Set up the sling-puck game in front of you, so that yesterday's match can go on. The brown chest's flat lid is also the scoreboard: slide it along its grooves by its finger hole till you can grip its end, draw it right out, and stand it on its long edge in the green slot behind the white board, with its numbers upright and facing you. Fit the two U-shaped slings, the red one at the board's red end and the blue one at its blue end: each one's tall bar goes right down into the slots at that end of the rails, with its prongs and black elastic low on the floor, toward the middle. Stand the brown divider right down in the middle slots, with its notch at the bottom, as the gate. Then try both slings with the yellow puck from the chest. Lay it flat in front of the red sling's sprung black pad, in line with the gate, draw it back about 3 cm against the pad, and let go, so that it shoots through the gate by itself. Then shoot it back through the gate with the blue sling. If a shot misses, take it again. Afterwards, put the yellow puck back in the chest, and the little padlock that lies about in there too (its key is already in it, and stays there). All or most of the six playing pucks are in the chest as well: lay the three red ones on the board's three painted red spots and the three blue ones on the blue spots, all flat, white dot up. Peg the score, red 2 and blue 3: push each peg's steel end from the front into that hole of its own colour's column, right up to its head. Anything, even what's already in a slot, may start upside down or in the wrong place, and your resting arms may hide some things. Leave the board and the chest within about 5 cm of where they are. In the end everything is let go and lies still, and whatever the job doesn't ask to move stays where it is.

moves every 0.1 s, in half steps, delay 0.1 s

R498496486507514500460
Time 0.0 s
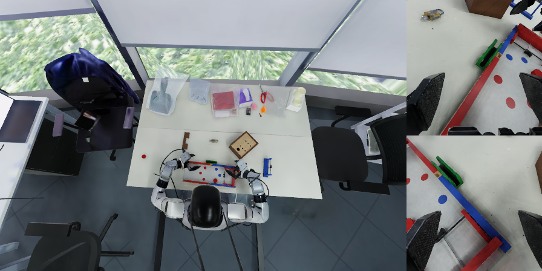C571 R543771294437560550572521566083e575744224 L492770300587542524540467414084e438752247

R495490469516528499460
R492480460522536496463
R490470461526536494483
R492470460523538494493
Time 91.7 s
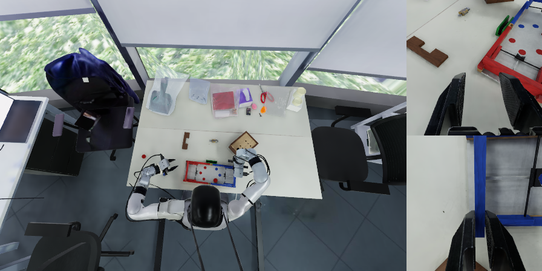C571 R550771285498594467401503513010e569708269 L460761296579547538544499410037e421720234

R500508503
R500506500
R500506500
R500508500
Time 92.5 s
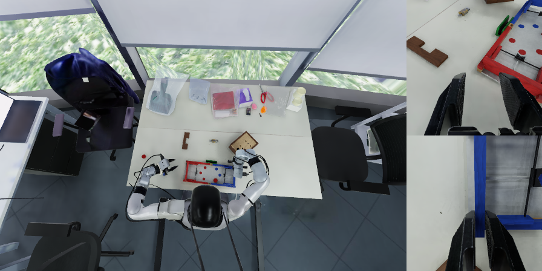C571 R550773286499595468401503513010e569710269 L460761296579547538544499410037e421720234

R499504502
hold
hold
hold
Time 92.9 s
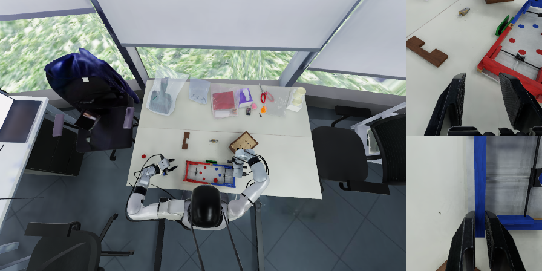C571 R550774286499595468401503513010e568711270 L460761296579547538544499410037e421720234

R499502504497500500491
R500504507
R500502507499502502491
R499500504504504501491
R500500503507502500491
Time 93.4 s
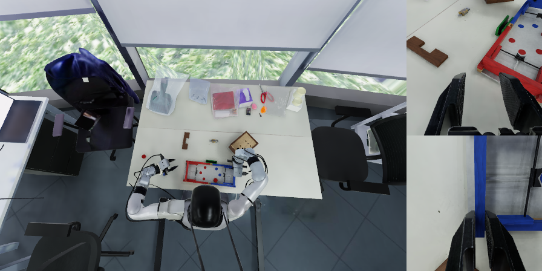C571 R550775287498595468401503513010e568711270 L460761296579547538544499410037e421720234

R502500501510500500491
R502502501508500499491
R500502500508500499491
R500502500508500499491
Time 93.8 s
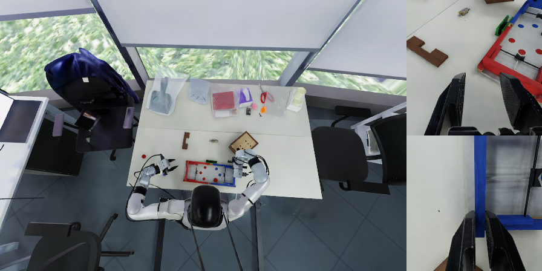C571 R550775286499596472401503513010e570710268 L460761296579547538544499410037e421720234

R498500499507502500491
R498504499
R498508499
R498512496
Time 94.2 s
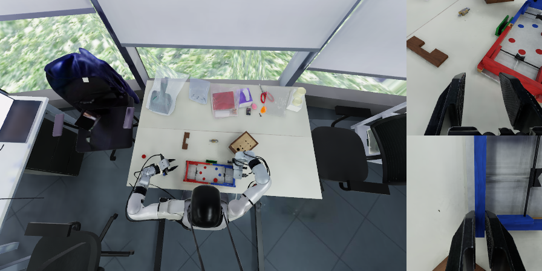C571 R550775286499597474401503513010e570710268 L460761296579547538544499410037e421720234

R498512496
R498512496
R498512499503500500491
R500512497
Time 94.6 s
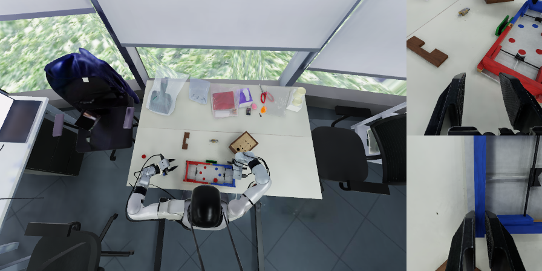C571 R550777286499597475401502513010e571711267 L460761296579547538544499410037e421720234

R498514496
R500500500
hold
hold
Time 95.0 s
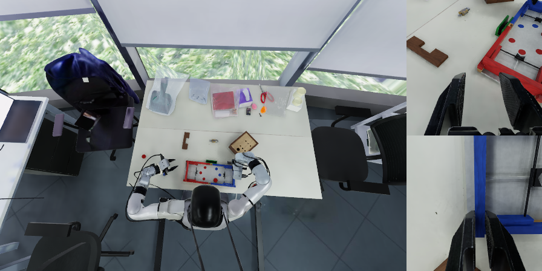C571 R550777286499597476401502512010e571711267 L460761296579547538544499410037e421720234

hold
hold
R500502500500500500514
R500502500500500500512
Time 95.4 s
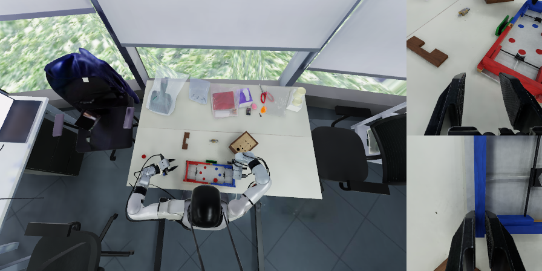C571 R550777286499597476401503513016e571711267 L460761296579547538544499410037e421720234

R500502500502500501509
hold
hold
hold
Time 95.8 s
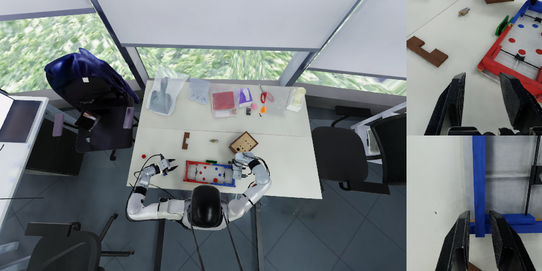C571 R550777287499597477401502514020e571711267 L460761296579547538544499410037e421720234

hold
hold
hold
hold
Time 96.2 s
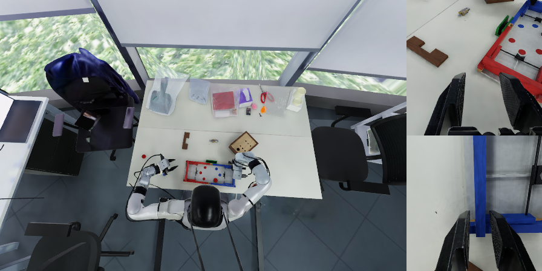C571 R550777287499597477401502514020e571710267 L460761296579547538544499410037e421720234

R500482503
R501466506
R497456515500506503500
R495458521502514504500
R493466531505528506500
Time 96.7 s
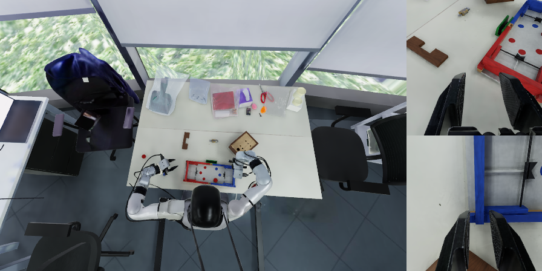C571 R550771289498598478401502515020e571708267 L460761296579547538544499410037e421720234

R492474539507538507500
R495480545509544509500
R495480548510544510500
R497478549512544511500
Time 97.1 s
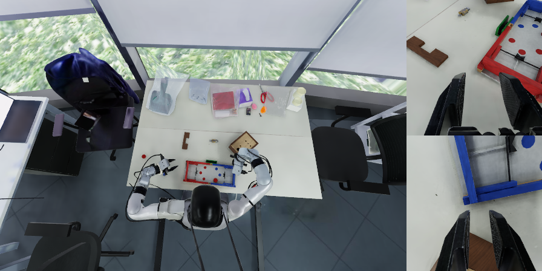C571 R550768295490598484407497537020e571707267 L460761296579547538544499410037e421720234

R500476552512546511500
R501472554512546511479
R501470554514544512479
R506468553514544512492
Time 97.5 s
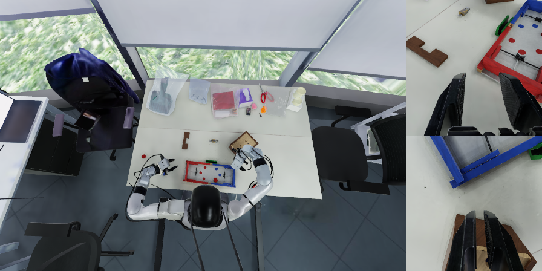C571 R550765303482598493420490559000e571706266 L460761296579547538544499410037e421720234

R509468553512544514500
R509466553512544514500
R512464552512544514500
R513464551512544514500
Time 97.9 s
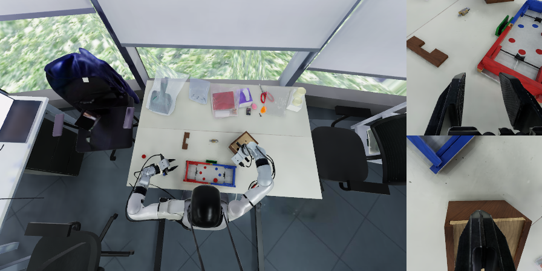C571 R553761311476597504437481576000e571706266 L460761296579547538544499410037e421720234

R516464550512544514500
R512476538509534511500
R508490527509522509500
R503502520505514506500
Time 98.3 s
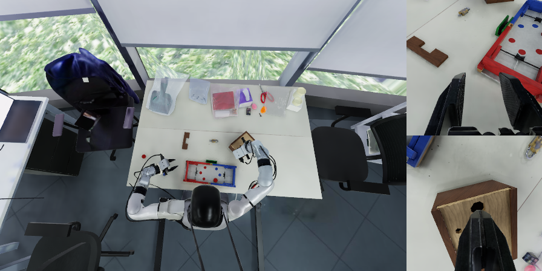C571 R555758317473595514455474585000e572705265 L460761296579547538544499410037e421720234

R504504512504510505500
R503500510502506504500
R498496506
R498494506
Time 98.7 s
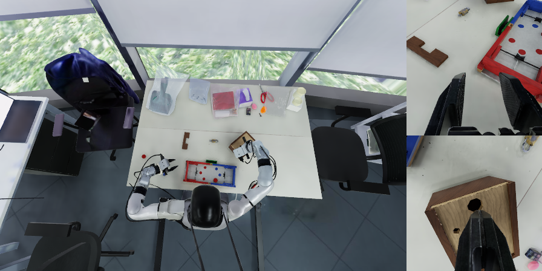C571 R556759318473595516458473587000e572706265 L460761296579547538544499410037e421720234

R497494505
R497494505
R497494505
R495496504
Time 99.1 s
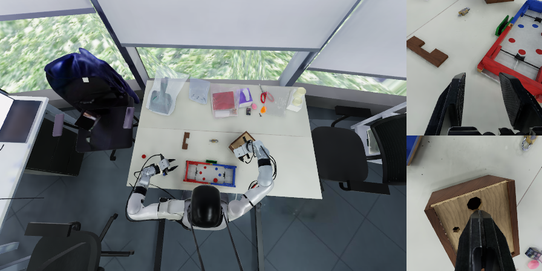C571 R556759318473595516458473587000e572706266 L460761296579547538544499410037e421720234

R495496504
R495496504
R497494505
R497494505
R497496505
R497496505
R495494504
R495494504
R498494503
R498494503
R498494503
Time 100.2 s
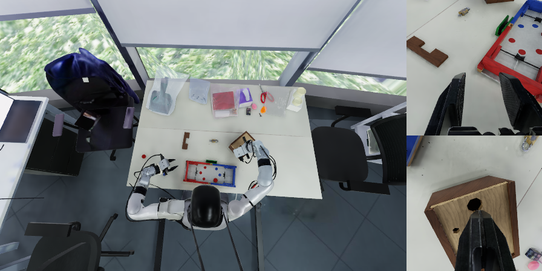C571 R556759318472595516458473587000e572706266 L460761296579547538544499410037e421720234

R498494503
R498494506
R498494506
R498494506
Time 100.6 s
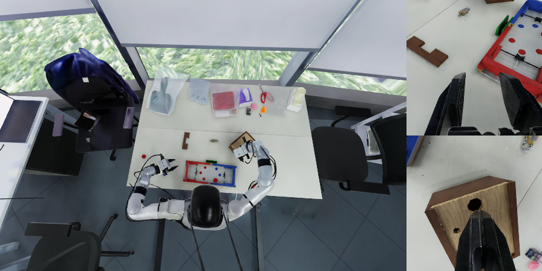C571 R556759318473595516458473587000e572706266 L460761296579547538544499410037e421720234

R497494505
R495494504
R498496503
R498496503
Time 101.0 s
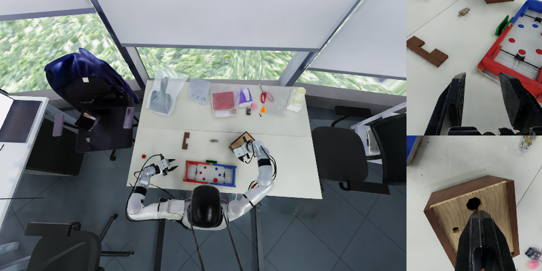C571 R556759318472595516458473587000e572706266 L460761296579547538544499410037e421720234

R498506503
R498516503
R498520503
R500518503
R502516504
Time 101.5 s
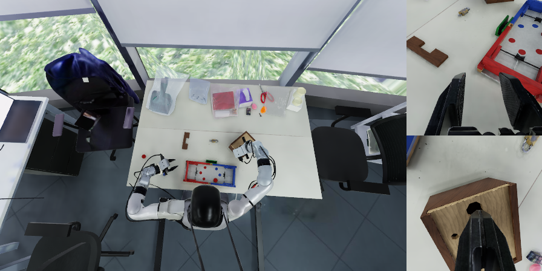C571 R555762318471594517459472587000e571707266 L460761296579547538544499410037e421720234

R502514501
R503514502
R504516501
R503512502
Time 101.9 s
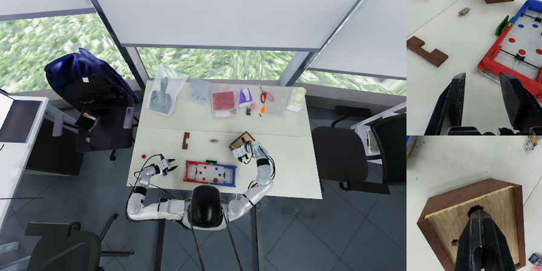C571 R555764318471594517459472587000e571708266 L460761296579547538544499410037e421720234

R503506502
hold
hold
hold
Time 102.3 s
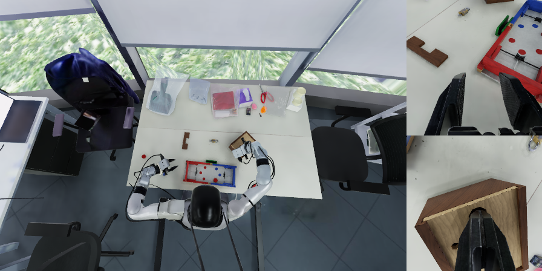C571 R555765318471594517459472587000e571709267 L460761296579547538544499410037e421720234

hold
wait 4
R498500499
R497500498
R493500493
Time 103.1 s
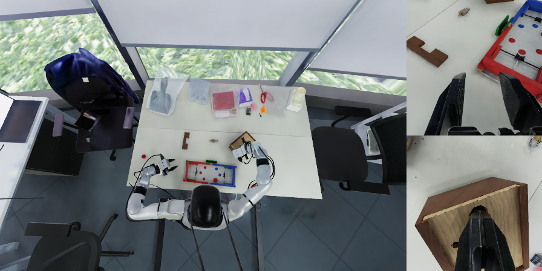C571 R555765318471594517458472587000e571709266 L460761296579547538544499410037e421720234

R490498490
R481498482
R470500474
R463502469
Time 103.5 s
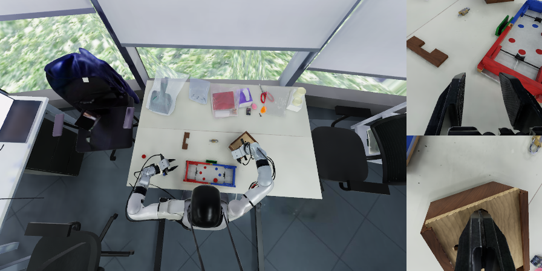C571 R553765316472594518459471587000e573707264 L460761296579547538544499410037e421720234

R463502469
R463502469
R463502469
R463502469
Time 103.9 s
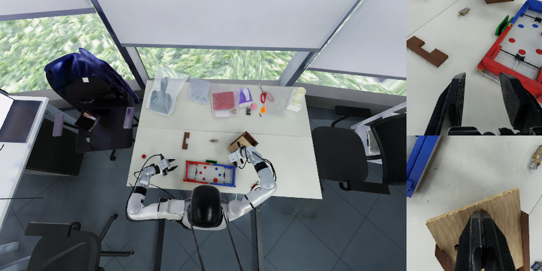C571 R546765310471594517459472587000e575704261 L460761296579547538544499410037e421720234

R465502470
R466500471
R466500471
R477502481
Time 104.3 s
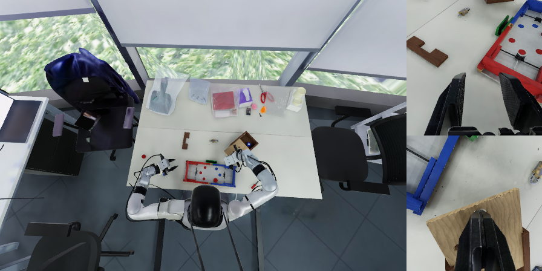C571 R542765306472594518459472587000e575703260 L460761296579547538544499410037e421720234

R480502483
R480500483
R476500478
R482500485
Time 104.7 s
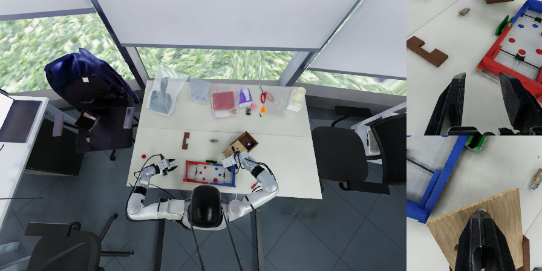C571 R539765305473594519459471587000e575703259 L460761296579547538544499410037e421720234

R484502484
R481502482
R476502478
R474502477
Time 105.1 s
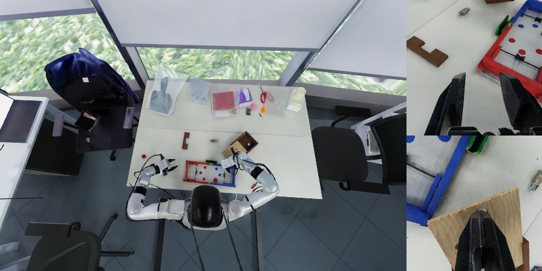C571 R538765303473594520460471587000e576702259 L460761296579547538544499410037e421720234

R481502482
R483502483
R484502484
R486502485496496502500
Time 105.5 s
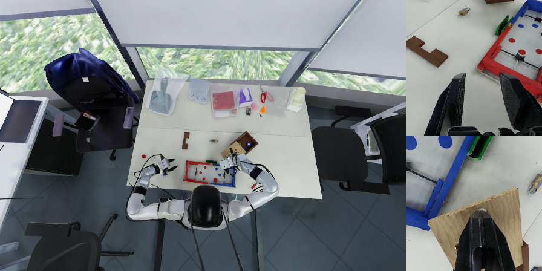C571 R537765303473594521461470587000e575702259 L460761296579547538544499410037e421720234

R486502485496496502500
R488502486496494502500
R488502486494494501500
R488502486494494501500
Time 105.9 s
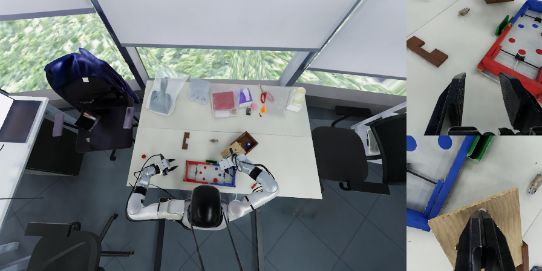C571 R537765303474594521461470587000e575702259 L460761296579547538544499410037e421720234

R488502486494494501500
R489504488496496502500
R489504488496496502500
R489502488496496502500
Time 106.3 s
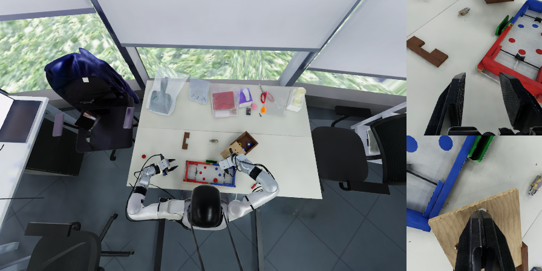C571 R537765303474594521461470587000e575702259 L460761296579547538544499410037e421720234

R489484488495496504500
R491466489495496504500
R502460501494504513538
R516462519495514521538
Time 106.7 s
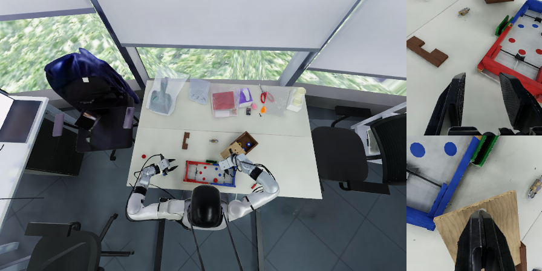C571 R536761302472594518461472587010e576701258 L460761296579547538544499410037e421720235

R527470524492522529527 L527492514515502506500
R530476523491524533507 L553484525529504511500
R518484515494516525500 L548488519525506510500
R518486513496518527500 L552492512525506510500
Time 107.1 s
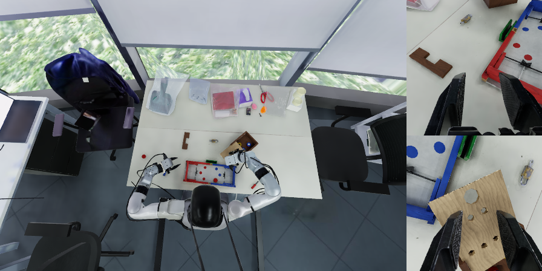C571 R542758306459589518479471593036e578702255 L467759299578545543542513410037e421722236

R521486508494522530500 L559492517531504512500
R531488505492528536500 L576486517540506513500
R530486502492528539500 L580492512541506514500
R531488497492528539500 L580496505540508516500
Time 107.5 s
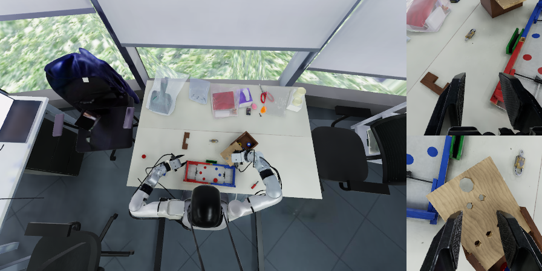C571 R547757306448583521497473596036e579703252 L477756303576540550539534414037e422725239

R532490496492528539500 L581498503542508517500
R532496489492528539500 L578500501542506517500
R532496486492528539500 L578504496541506519500
R533498477492530539500 L578502494542506520500
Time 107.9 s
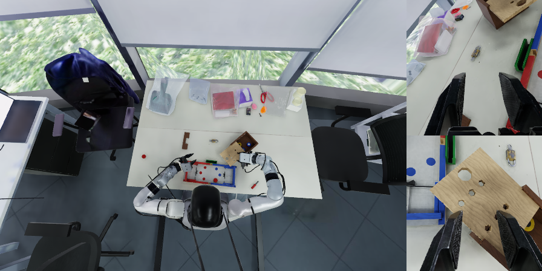C571 R554758303434570528522482596036e581706248 L493754304575532558531560426037e425734245

R533500474494530537500 L579502492543508518500
R535504468494530537500 L578504486543508518500
R534506465495530538500 L579504485545508517500
R535510456494530537500 L580502480546506518500
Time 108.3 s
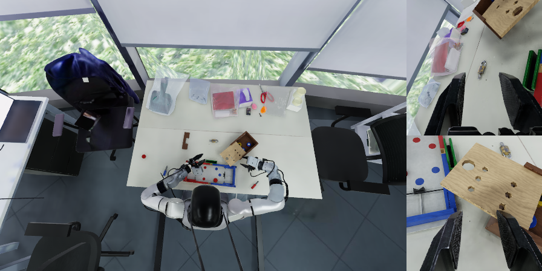C571 R559760297427559535538493592036e582707245 L505754304575525562523577441037e431742250

R536512452495530535500 L581502479546506518500
R525506468498520523500 L580502473546508518500
R514498488502512511500 L578500472547508516500
R506496499 L575506470547506516500
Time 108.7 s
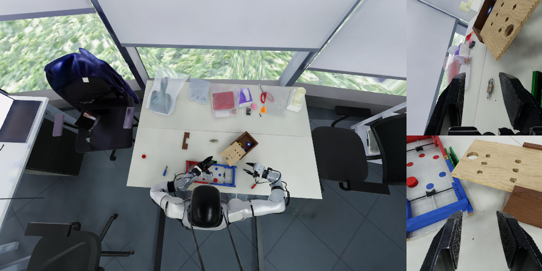C571 R563761292424548543550501587036e583709242 L518755301575516564513591462037e440749256

R505500496 L575504467546508515500
R503500495 L553498474535506510500
R503502495 L544498472530506509500
R503502495 L541496473527506507500
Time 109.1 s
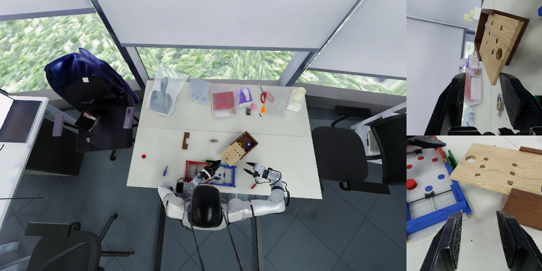C571 R563761292424547544550501587036e583709242 L528758297575509565504598482037e450753259

R503502495 L545494471527506504500
R505502496 L538494473524506504500
R503502495 L528492478518506503500
R505502493 L521494481514506500500
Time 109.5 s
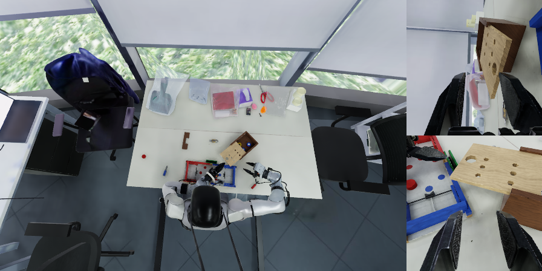C571 R563761292424547544550501587036e583709242 L533759294576506565500600491037e454755260

R506502495 L520496482511504498500
R505502496 L520496482511504498500
R505502496 L518500481511504498500
R505502496 L518500481508506499500
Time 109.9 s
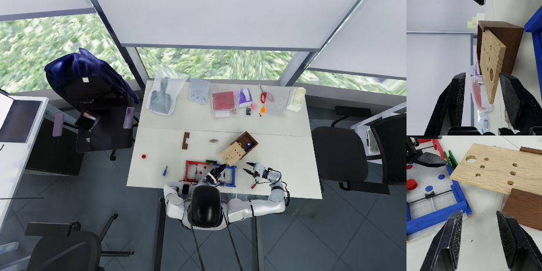C571 R563761292424547544550501587036e583709242 L535761293576504565498600496037e456756259

R505502496 L518500481508506499500
R505502496 L517494483507506497500
R503502495 L514488483506506495500
R502502497 L511486484506506495500
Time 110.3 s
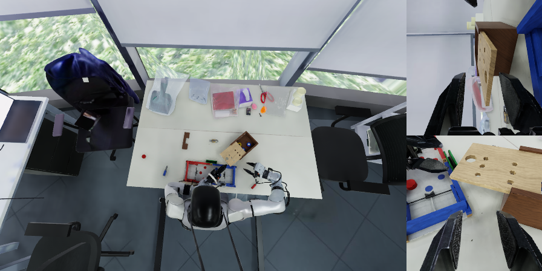C571 R563761292424548544551501586036e583709242 L535762293576504565497600497037e457756259

L511484484503506495500
L512486486503506495500
L510486485503506495500
L510486485503506495500
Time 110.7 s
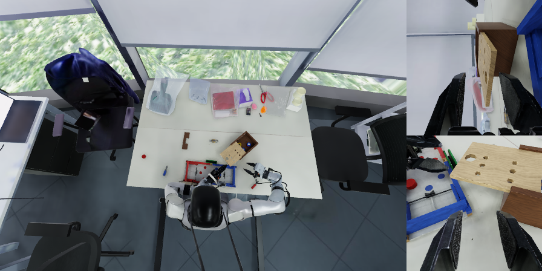C571 R564761292424548544551501586036e583709242 L536762293576503565498600498037e457757259

L509486487502504497500
L509486487
L511486488502504497500
L512484486503504495500
